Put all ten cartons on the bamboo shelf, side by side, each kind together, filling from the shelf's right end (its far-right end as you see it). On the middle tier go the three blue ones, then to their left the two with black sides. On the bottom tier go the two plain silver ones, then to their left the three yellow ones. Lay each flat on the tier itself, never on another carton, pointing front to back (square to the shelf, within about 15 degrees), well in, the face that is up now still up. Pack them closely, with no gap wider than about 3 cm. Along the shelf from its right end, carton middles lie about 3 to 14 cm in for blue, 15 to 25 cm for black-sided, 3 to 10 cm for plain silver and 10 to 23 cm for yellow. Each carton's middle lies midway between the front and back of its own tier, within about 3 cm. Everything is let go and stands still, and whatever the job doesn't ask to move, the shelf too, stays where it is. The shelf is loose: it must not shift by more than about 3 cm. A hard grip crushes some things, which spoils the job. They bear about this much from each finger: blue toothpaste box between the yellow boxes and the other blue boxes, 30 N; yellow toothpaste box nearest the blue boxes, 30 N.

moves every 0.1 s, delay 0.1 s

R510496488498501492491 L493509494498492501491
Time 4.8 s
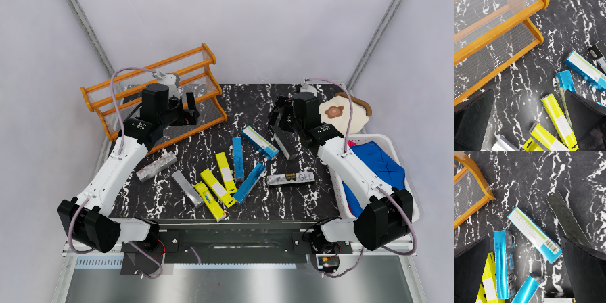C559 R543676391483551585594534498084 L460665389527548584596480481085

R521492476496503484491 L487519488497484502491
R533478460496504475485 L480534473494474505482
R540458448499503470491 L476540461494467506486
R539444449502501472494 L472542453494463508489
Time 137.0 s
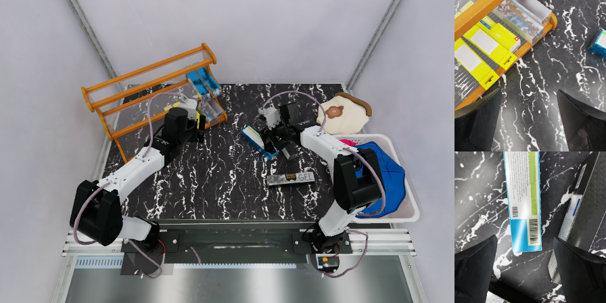C559 R539715386461582543576502565067 L464691390528548583595499468067

R498497500 L501506432499551501500
R498497500 L500508430498551500500
R498497500 L499509428499550500500
R499497501 L498509427499549499500
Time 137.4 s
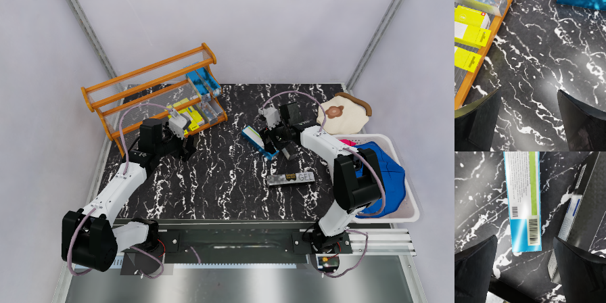C559 R539715386461582543576502565067 L459695374557552564575498434067

R499497501 L499505434500546498500
R499497501 L500499439501543497500
R499497501 L501496447502538496500
R499497501 L500491454503533495500
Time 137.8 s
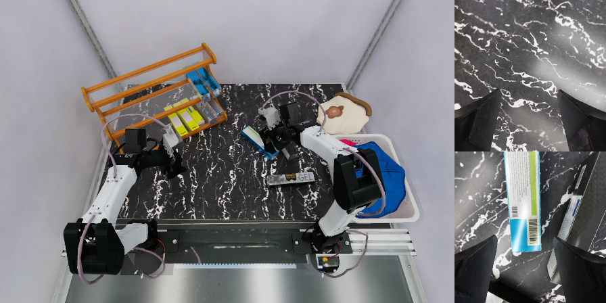C559 R539715386461582543575502566067 L454700358574556538547497412067

R499497501 L502490461503527494500
R499497500 L502491466502522494500
L504488475502516494500
L505487483502512494500
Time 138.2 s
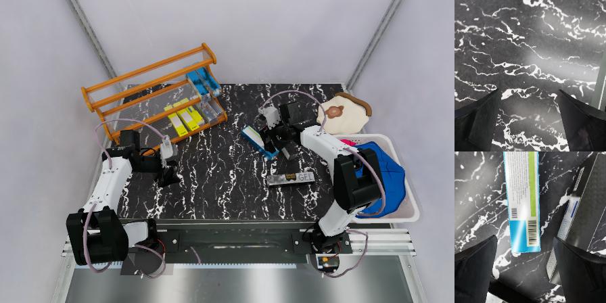C559 R539714387461581543575501566067 L451702349580557520526497404067

L503491489502508497500
L501497493501505500500
L501496495
L501495496
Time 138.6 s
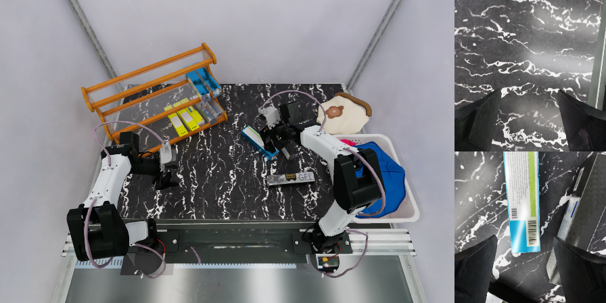C559 R539714387461581543575501566067 L451703347580558515519499402067

L502494496
L502494495
L503494495
L503494495
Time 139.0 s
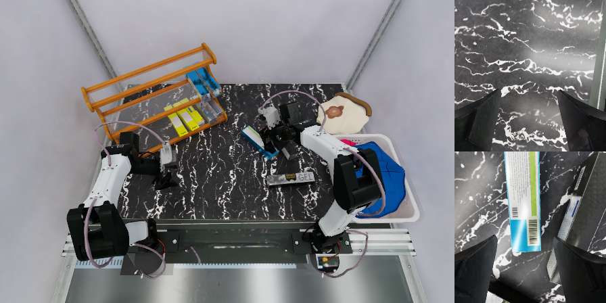C559 R539715387461581543575502566067 L450704347580558515518500402067

L503494495
L503493495
L503493495
L503494495
L503493495
L503493495
L503493495
R500511502501499501500 L503493495
R499522503502498501500 L503493495
R499533502 L503494496
R500544499 L503494497
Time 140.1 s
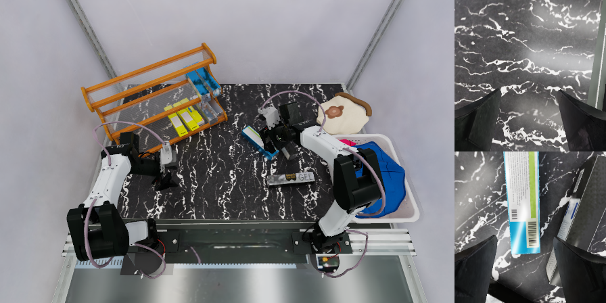C559 R539715387460580544575500566067 L450704346580558514518499402067

R501545498 L502493500
R500543498498499500500 L502493501
R501535497498499500500 L502493501
R501529497497499501500 L502494502
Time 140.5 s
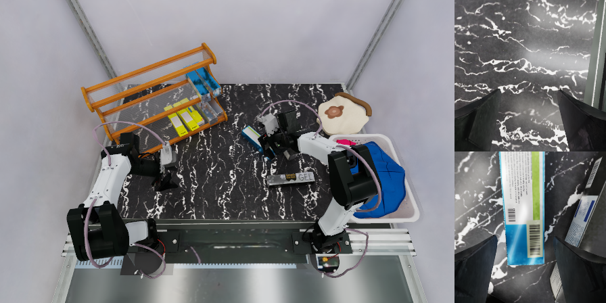C559 R539725386461581544575500567067 L451704345580558513518497402067

R501523496 L502494502
R501520495 L502494502
R500515497498500500491 L502494502
R500511498498500500491 L502494502
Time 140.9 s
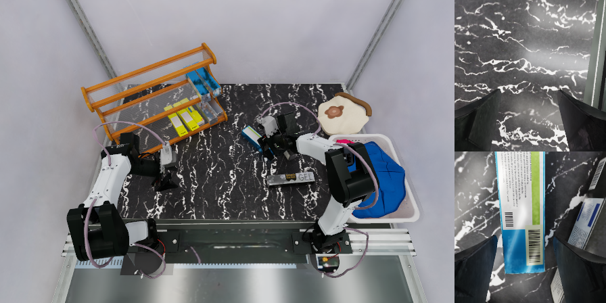C559 R539727387461581544574500567066 L451704345580558513518497402067

R500511498498501500482 L502494502
R500512498498501500482 L502494502
R501497498498500501482 L502495501
R501483498499500502482 L502496501
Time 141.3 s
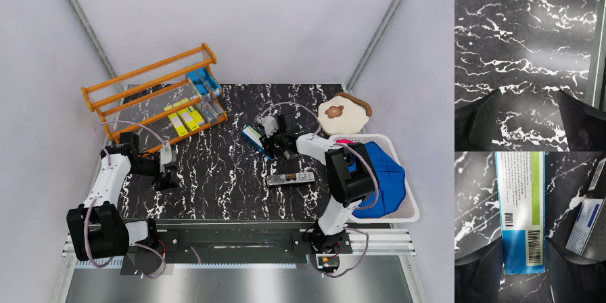C559 R539727387461581544574500567046 L451703346580558514518498402067

R502469496499500501482 L502497500
R503457495499499502491 L502497500
R494449493502494503491 L502497500
R485448492504489504491 L501497500
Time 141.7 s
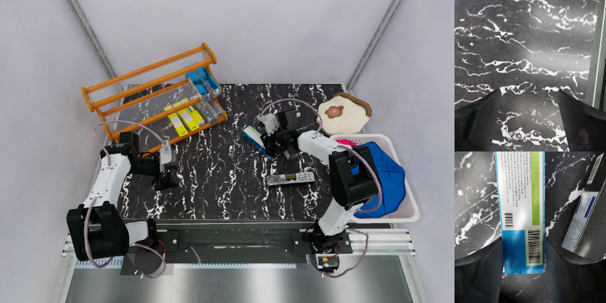C559 R540721385461582542574501567045 L451703346580558514518498402067

R469464480503479504490 L502498500
R458479471501471504490 L502498500
R449491461500464503490 L502498500
R446495456499460503490 L502498500
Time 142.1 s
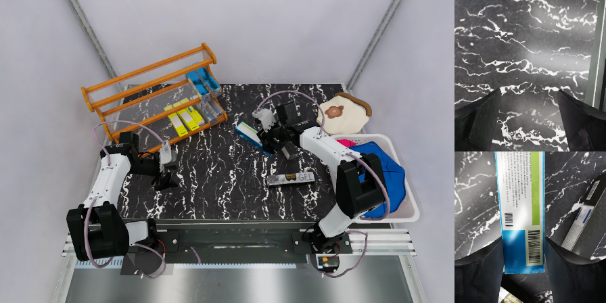C559 R533711381454581537562499578045 L451703346580558514518498402067

R447492456499458504490 L502498500
R448488457499457504490 L502498500
R449488458499458504490 L508499504501499499500
R450492457497458504490 L515501507501497500500
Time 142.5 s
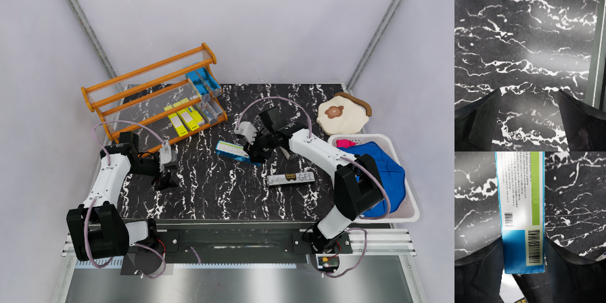C559 R517708368444581517528499596045 L451702346580558514518498402067

R455497459496462503490 L521502509502497501500
R461499462495466502490 L524506507501497502500
R470499472495475503490 L520509504499498502500
R476499479495482503490 L516512503498498503500
